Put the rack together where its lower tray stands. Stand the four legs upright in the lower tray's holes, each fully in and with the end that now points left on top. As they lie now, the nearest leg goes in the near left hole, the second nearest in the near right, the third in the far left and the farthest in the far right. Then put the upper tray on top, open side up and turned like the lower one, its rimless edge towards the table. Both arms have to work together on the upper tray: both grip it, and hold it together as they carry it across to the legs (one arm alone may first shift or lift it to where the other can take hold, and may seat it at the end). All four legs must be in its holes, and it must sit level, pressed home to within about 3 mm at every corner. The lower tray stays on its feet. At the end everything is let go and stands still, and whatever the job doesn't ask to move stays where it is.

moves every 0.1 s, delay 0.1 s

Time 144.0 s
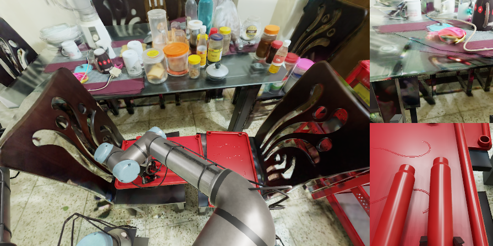C553 R460700319550587502504500400028 L323622345505552586600502493087

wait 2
R500489500
R500477500
R495454499501501504490
R491435499501502508490
R480433497502503519490
R470438497503504528490
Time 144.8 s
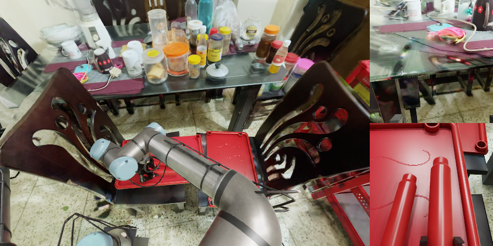C553 R459690319548588502503500400028 L323622345505552586600502493087

R462450496504505537490
R456460496504505542490
R454468496504506544490
R452471496504506546490
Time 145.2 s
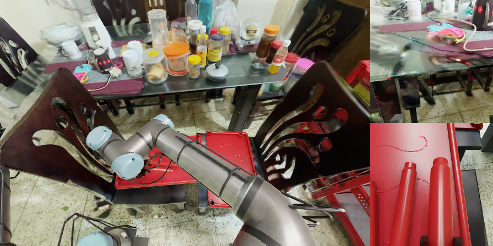C553 R450677318522598503498504400028 L323622345505552586600502493087

R452472496505506546490
R452473496505506546490
R452473496505506546490
R452473496505506547490
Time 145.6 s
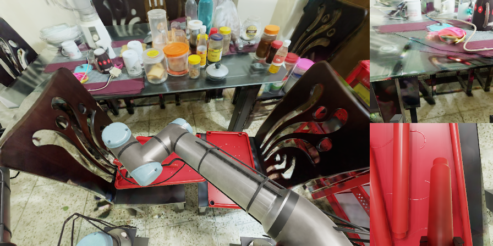C553 R438671317484598507491506401027 L323622345505552586600502493087

R453472495505506547490
R453472495505506547490
R454472495505505547490
R454472494505505546490
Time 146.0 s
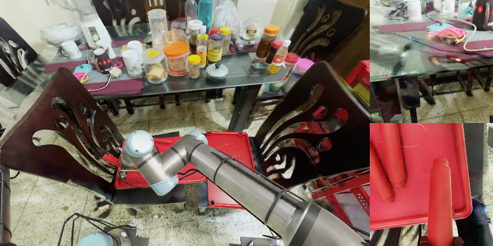C553 R426664317448584513483505402027 L323622345505552586600502493087

R455482495504505542490
R456495495503504538490
R463512496502503528490
R470525497501502518490
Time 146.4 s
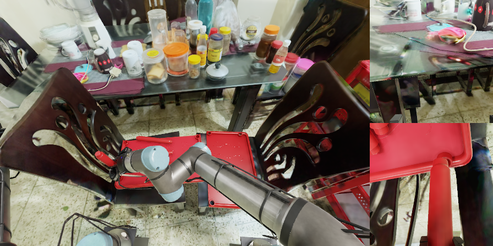C553 R415659317423560520477502403027 L323622345505552586600502493087

R480525497501501510490
R488520498500500505490
R494514498
R497509499
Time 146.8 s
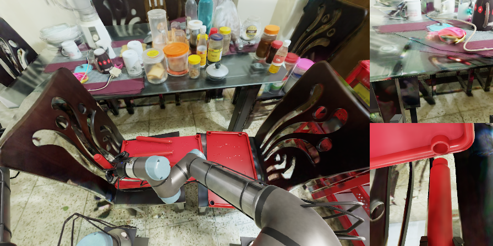C553 R409663316416550521476501403027 L323622345505552586600502493087

R499506499
R499505499
R500503499
R500502499
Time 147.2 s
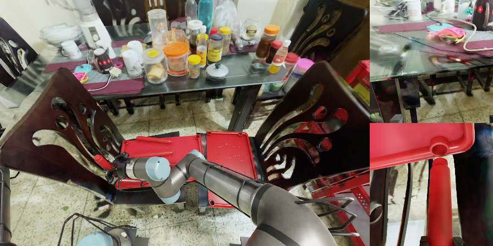C553 R409665316416550521476500403027 L323622345505552586600502493087

hold
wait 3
R500504500501500499490
R499509500
R499512500
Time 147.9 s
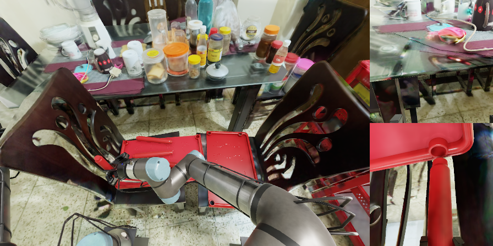C553 R409666316416550521476500403027 L323622345505552586600502493087

R499514500502500499490
R499513500
R500512500
R500511500
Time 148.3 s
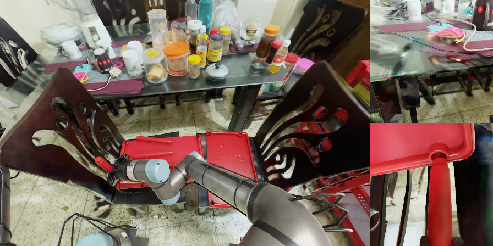C553 R408669315416550521476501403027 L323622345505552586600502493087

R500510501
R500508501
R500505501
R500503501
